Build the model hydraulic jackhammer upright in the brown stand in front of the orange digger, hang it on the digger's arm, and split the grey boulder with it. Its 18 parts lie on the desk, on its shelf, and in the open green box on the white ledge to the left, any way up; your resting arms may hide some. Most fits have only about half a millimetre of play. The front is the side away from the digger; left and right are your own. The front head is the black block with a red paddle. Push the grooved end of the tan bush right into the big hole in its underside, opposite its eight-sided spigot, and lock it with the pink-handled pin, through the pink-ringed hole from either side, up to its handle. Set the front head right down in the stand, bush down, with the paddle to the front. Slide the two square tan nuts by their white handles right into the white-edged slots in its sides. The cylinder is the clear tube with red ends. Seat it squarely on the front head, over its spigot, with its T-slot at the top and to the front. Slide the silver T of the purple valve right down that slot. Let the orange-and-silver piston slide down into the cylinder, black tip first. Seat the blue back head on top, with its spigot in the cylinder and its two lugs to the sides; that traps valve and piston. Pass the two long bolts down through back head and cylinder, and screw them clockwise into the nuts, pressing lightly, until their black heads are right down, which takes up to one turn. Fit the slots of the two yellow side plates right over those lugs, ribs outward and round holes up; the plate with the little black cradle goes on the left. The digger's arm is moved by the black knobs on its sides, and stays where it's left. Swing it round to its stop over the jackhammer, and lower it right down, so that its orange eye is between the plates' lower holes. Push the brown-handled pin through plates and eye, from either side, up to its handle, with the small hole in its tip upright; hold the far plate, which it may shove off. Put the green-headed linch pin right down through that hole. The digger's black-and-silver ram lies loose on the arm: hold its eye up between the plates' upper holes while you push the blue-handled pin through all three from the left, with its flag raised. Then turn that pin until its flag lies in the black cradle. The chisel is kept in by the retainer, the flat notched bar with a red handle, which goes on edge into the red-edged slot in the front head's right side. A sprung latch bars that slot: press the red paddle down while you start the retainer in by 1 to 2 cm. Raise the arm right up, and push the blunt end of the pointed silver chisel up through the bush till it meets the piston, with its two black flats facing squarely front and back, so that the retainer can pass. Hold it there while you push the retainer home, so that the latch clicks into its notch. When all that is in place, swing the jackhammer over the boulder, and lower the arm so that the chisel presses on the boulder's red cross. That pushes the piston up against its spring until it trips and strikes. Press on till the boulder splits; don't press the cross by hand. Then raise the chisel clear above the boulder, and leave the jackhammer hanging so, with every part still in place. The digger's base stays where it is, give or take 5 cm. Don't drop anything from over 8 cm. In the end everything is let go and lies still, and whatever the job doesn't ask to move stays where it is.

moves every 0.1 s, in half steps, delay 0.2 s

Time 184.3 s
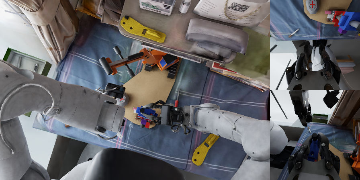C580 R506740269401511511511499599018e586659241 L480745261501600500596499474028e432618270

Re509506494
Re511502494
hold
hold
hold
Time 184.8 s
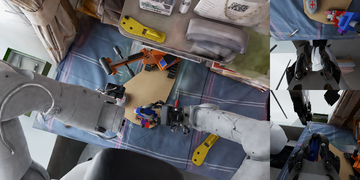C580 R506742269401511511511498599018e586661241 L480745261501600500596499474028e432618270

R502500500500500500514
R500500500500500500514
R500500500500500500511
hold
hold
hold
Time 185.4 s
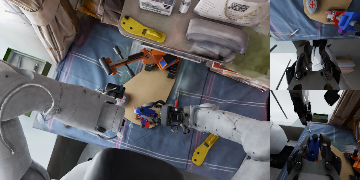C580 R506741269401511511511498599030e587661241 L480745261501600500596499474028e432618270

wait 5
R524498497 L523482491502500502500
R548494494 L548464484
R552496496501500496500 L555462487504502499500
R555494491506496489500 L555462489504500499500e542470467
R564490483509490482500e527458470 L557460489506500501500e549466460
R562490483507490482500e525460471 L554462493506502501500
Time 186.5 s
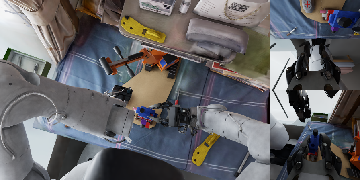C580 R514741268401513510510498600030e589658238 L487740258499600500597501475028e437616268

R562490485508490480500 L554476514
R565492479512486477500 L560488533
R556492483510488480500 L551496532500500498500e538500486
R553498479510488480500 L540508539495500497500e535504491
R560504472512486477500 L534514558498502498500
